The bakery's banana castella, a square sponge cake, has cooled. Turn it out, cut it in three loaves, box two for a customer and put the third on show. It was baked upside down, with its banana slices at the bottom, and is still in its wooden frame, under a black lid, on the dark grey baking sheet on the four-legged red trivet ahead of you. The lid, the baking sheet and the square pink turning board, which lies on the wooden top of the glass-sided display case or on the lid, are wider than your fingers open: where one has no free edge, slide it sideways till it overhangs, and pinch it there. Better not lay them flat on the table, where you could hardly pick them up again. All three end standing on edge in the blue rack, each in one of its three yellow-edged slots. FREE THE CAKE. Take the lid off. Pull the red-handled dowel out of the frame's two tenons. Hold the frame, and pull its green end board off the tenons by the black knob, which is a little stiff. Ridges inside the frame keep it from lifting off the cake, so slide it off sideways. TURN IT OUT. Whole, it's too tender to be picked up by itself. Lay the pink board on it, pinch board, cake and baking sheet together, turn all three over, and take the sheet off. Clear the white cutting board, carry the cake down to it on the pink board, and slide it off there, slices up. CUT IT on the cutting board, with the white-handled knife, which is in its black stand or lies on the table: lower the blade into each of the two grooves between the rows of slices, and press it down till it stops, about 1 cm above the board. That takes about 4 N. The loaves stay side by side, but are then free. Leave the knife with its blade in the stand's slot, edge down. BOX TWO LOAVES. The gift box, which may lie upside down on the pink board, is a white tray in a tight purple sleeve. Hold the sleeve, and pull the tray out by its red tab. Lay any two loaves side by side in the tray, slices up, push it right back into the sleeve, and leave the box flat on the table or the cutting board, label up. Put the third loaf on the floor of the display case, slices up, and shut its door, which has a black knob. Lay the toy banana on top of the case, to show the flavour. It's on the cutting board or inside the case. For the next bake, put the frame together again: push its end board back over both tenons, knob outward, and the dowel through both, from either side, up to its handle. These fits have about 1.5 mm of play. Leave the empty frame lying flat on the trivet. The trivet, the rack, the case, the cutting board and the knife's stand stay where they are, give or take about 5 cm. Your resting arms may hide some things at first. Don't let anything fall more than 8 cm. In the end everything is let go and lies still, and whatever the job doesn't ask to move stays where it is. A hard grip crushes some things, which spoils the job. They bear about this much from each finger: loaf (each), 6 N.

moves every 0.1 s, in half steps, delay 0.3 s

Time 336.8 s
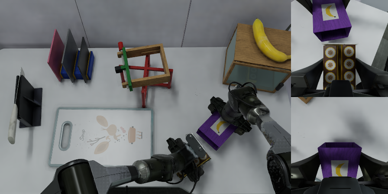C565 R569737334508599507570500429090 L539738306550580534554502416083

L501496503
L501498503
hold
hold
hold
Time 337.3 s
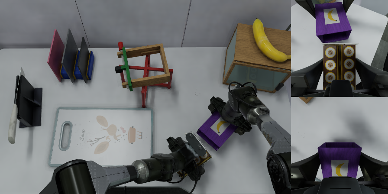C565 R569736334508599507570500429090 L540736306551579535555502416083

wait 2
L502498505500502500490
L506496511
L512496514
L513500514
L512506512
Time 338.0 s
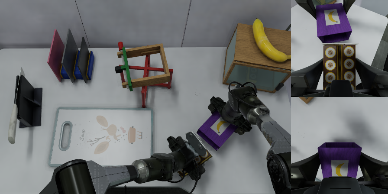C565 R569736334508599508571500429090 L540736307551579535555502416083

L512510512
L508510508
L503510503
L501526503
L500540504
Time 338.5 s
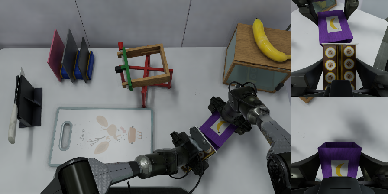C565 R570736334508599508571500429090 L543734310552578535554502416083

L501536503
L501524498
L502512496498502506490
L499508497493502510490
L499506497491502516490
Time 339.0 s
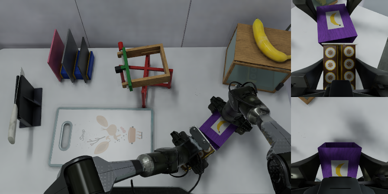C565 R570736335508599508571500429090 L543737311551579536555503416083

L497506497488502517490
L496504498488502519490
L498504499486502518490
L498502499485500520490
L498500499486500522490
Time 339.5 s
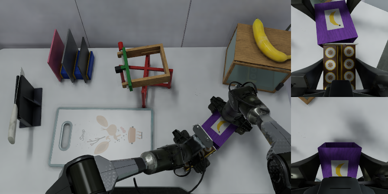C565 R570736335509599508571500429090 L543737312545583532554503416083

L496500498486500522490
L496498498487502521490
L486498507494502515490
L480500516500502511490
L483502514
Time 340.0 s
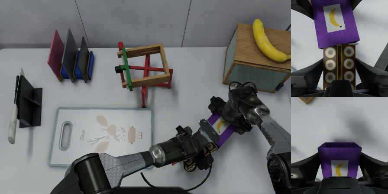C565 R570736335508599508571500429090 L543735312533591525554503416083

L489502511
L494502508499494502490
L498502510499486502490
L502500510499480502490
L506502507500480500490
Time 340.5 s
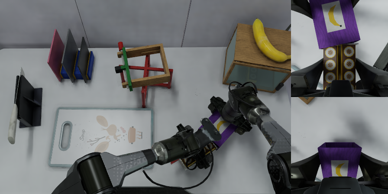C565 R569736335508599508570500429090 L543735313529593523553505415083

L508502508500480500490
L508502508500480500490
L513500510500484500490
L515500511500488500490
L513500510500492500490
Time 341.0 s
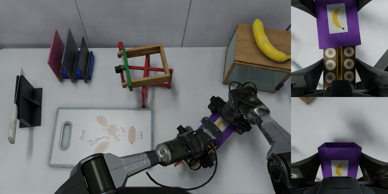C565 R569736335508599508570500428090 L544735313526593525562504422083

L513500510498494499490
L513500510
L515498511499496497490
L516498509
L510500507
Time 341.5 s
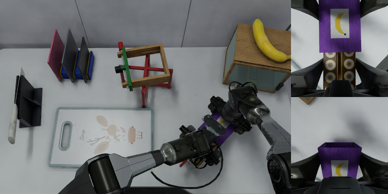C565 R569736335508599508570500429090 L547734314524593526568503427083

L507500505
L504500502
L504500502
L504500502
L503500503
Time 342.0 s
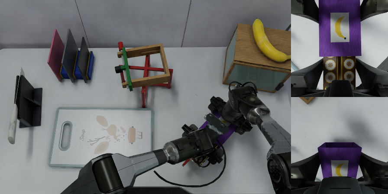C565 R570736335508599508571500430090 L548734315524593527569503428083

hold
R499516502 L504516502
R499530502502502501490 L504532502
R498544504 L504546502
R498552504 L503554499
R498548506 L501552498
R499544506 L500546500
R499536506 L499540502
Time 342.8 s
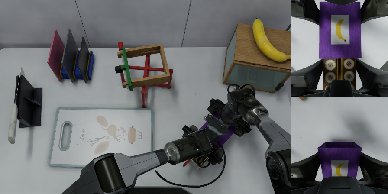C565 R570740334508599507570499429090 L549739315525593526570502428083

R499532506 L497534503
R499520506 L497524503
R499512506 L497514501
R499506506 L496510500502500501516
R499504506 L496508500502500501516
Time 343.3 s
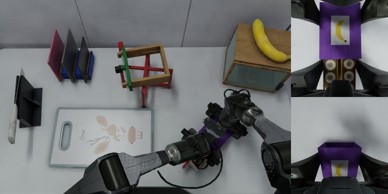C565 R570748334509599507571499429090 L549746315525593526570501429083

R500504504 L496508500500500500511
R498500506 L493510497
R498500506 L493510497
R498500506 L495506496
R498500504 L482502481503502497500
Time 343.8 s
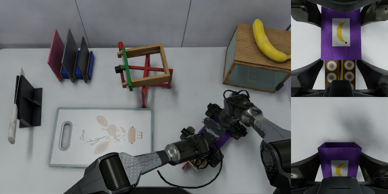C565 R570749334509599507571499430090 L550746316526593527570501429097

R498500504 L468500467509500493500
R498500504 L458498450512500488500
L454498439515502485500
L472498453510502487500
L477496458510502487500
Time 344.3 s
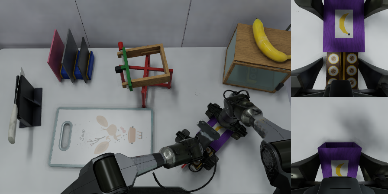C565 R570749334509599507570499429090 L544747313527592529571502429097

L473494456510502487500
L468496454510500487500
L469498454510502487500
L475498461507502490500
L480498465507502490500
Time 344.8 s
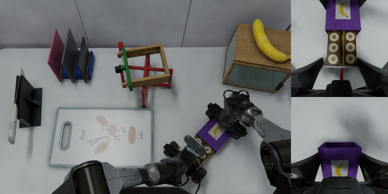C565 R570749334509599507570499429090 L536746304534586537570503429097

L488498477504500495461
L497498488502500496461
L501498494501500498475
L501500494500500500494
L500502496
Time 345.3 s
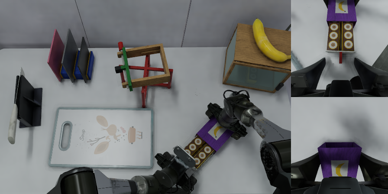C565 R570749334509599507570499429090 L531746298540582541570502429074

L500502496
L500502496
hold
hold
L509500508
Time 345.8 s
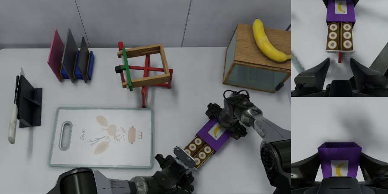C565 R570749334509599507570499429090 L531745298541582541570501429059

L520500519
L529498530
L531500539
L540500550
L545500558502498501500
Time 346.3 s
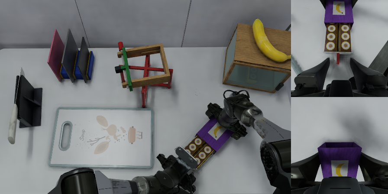C565 R570749334509599507570499429090 L533745298541582540569501428059

L534498547
L530496547
R497502497 L530496547
R496502494 L535494552
R496502494 L527492544
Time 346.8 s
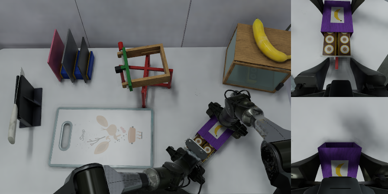C565 R570749335509599509570500428090 L540746304540582540570501428059

R497502492 L521494537
R496502494 L517496531
R496502494 L517496531
R498502495 L515494530
R498502495 L516494529
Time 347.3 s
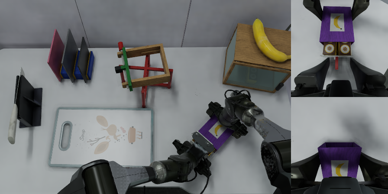C565 R570749335509599509570501429090 L546746310540583540569501428059

R499502497 L516494529
R499500497 L514494528
L510494524
L507494520
L506494518
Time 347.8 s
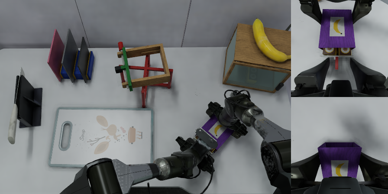C565 R570749335509599509571501429090 L548746312539583540570502428059

L506494518
L506494518
L506494518
L503494514
L502494512
L501496507
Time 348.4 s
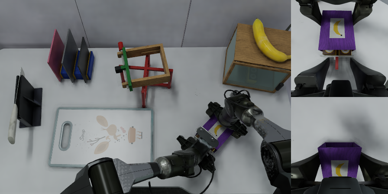C565 R570749335509599509571501429090 L549746313539583540570502428059

L503496503
L502498501
hold
hold
L505498504
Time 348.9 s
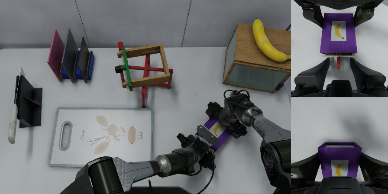C565 R570749335509599509571501429090 L549745315539582541570502429059

L509498508
L511498509501500498500
L507500505
hold
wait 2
R501500498500502500514 L488500486
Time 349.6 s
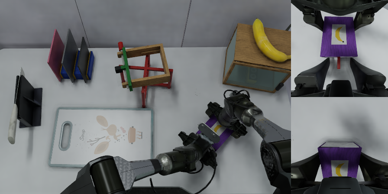C565 R570749335508599509571500429090 L551745317540582541570501429059

R500500500500502500510 L478498475
R502500501501500498507 L472482473
R503498508 L473468471
R502468510 L479452472
R502438510 L480446470
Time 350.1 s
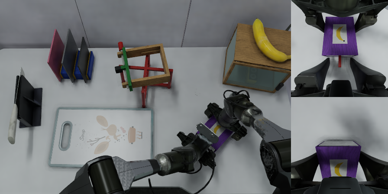C565 R569749334508599507570499429098 L549744316540581542570501429059

R502432510 L480466474
R502440512 L483490478497500507500
R502456512 L484508482497500507500
R500466511 L486514483497500507500
R499468513 L487512484498500506500
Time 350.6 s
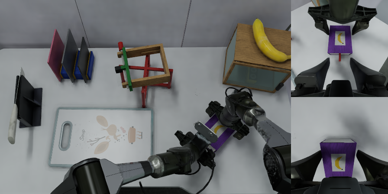C565 R570743333509599506570498428098 L547734314543580543570500429059

R499468513 L489510485498500506500
R498466514 L490508487
R496470514506500502500 L495504491
R496476514 L497502497
R497482512506498502500
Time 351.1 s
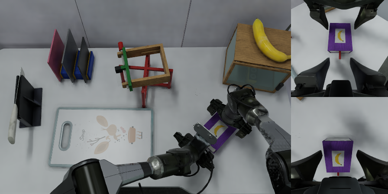C565 R570739333510599506570497428098 L546735313541581542570501429059

R499484513506498501500
R498484514506498501500
R499488513
R501492507
R501496503
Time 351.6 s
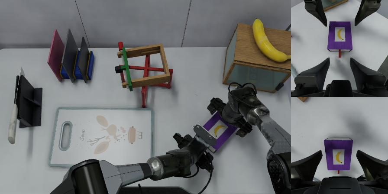C565 R570736333509599506570498428098 L545735312540582541570502428059

hold
hold
hold
hold
hold
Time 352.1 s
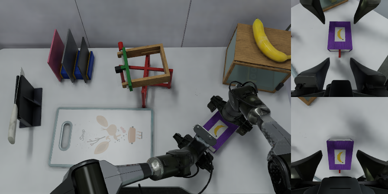C565 R570735335509599508570500429098 L545735312540582541570502428059

hold
hold
hold
hold
hold
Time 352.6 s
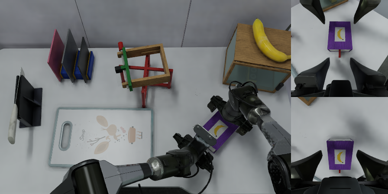C565 R570735335509599508570500429098 L545735312540582541570502428059

hold
hold
hold
hold
hold
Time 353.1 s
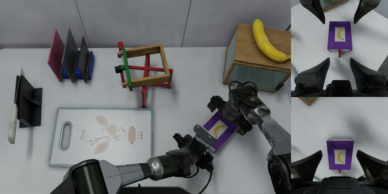C565 R570735335509599508570500429098 L545735312540582541570502428059

done
